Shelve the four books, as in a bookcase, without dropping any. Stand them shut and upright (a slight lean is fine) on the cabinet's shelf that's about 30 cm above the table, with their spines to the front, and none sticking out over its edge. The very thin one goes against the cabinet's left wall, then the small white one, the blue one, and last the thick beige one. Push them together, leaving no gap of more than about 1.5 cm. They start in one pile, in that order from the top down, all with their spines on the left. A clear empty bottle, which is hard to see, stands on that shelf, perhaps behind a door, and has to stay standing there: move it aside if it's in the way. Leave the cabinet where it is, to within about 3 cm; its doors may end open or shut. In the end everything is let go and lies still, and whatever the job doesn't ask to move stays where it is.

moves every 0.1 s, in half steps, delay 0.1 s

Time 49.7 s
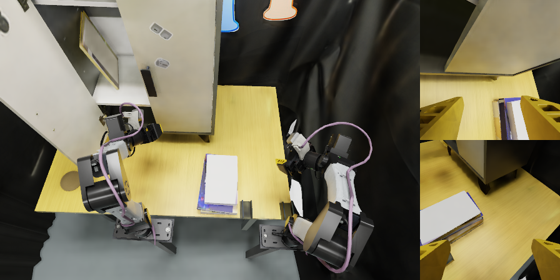C562 R569710348438557555561491579083 L451723376552555565579441486060

R466556502506474504495 L562550453477520479507
R464556500506474504495 L563546452477520479507
R458574496502470506500 L575554446475522477500
R464560494500476506500 L562546453477518479500
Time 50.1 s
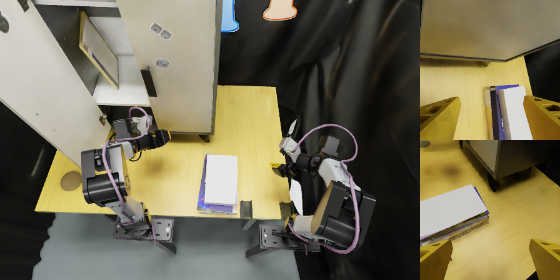C562 R565721349432557547551491585078 L460730371562556555574435484066

R464558494502476506494 L560544453477518477500
R462558494504476506494 L560540455479518477500
R455574488502472506500 L571548446475520475500
R461558486500478506500 L561538451479516479500
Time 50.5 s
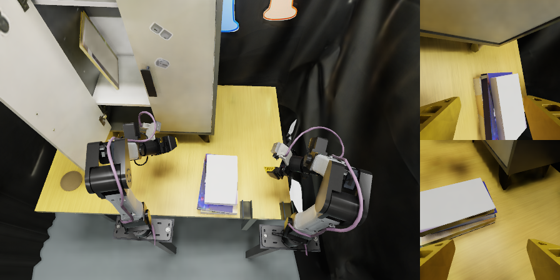C562 R561732349427557538541491591073 L468736366570557544568428484066

R463556486502478506500 L557536451477516477505
R461558488502478506500 L558534453479516477505
R455574482500474508500 L567542444475520475500
R461556482498478508500 L557532449477516479500
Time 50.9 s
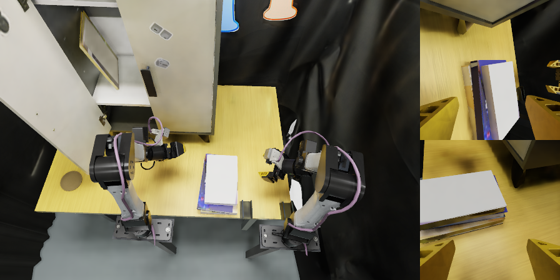C562 R556743348424557530531491595073 L476742361577555533562423485071

R463552486500480508500 L553530447477516479500
R461552490504478508500 L551530447475516479500
R457564488502476508500 L557538439471518480500
R463554486500480508500 L549532443473514481500
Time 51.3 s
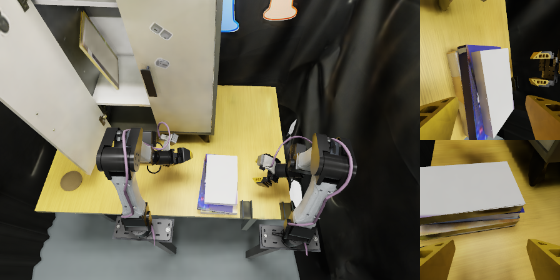C562 R551754346421557521521492598073 L483747355582553522556418487071

R467542484498484508500 L539526448477512483500
R471532484494488508500 L531524452477510487500
R473530479490488509500 L527526450477510489500
R475528473488490509500 L525524451477510491500
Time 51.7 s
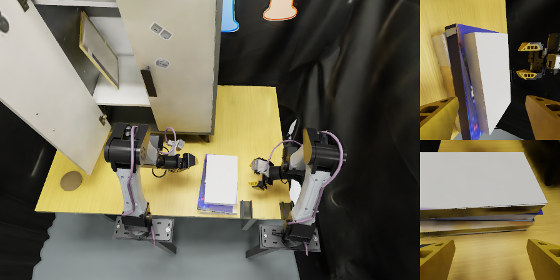C562 R547762344419557515513492599073 L489752350585551513552415490071

R477522473488492509500 L522518457479508491500
R479518473488492509500 L518516461479506491500
R481514475488494509500 L516514463481506491500
R483512477488494509500 L516514463481506491500
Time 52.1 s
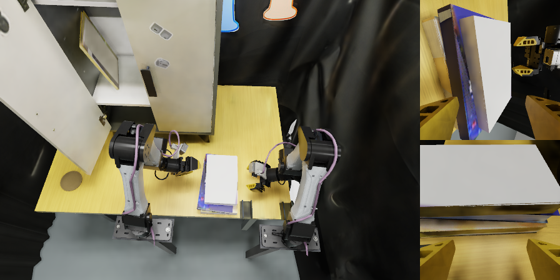C562 R545766343419557511510495599073 L491754346586551508551415492071

R481512475486494509500 L516512465481506491500
R480514473486494509500 L516512465482506493500
R483510475486496509500 L512510469484504493500
R485504475488496509500 L509506473484502493500
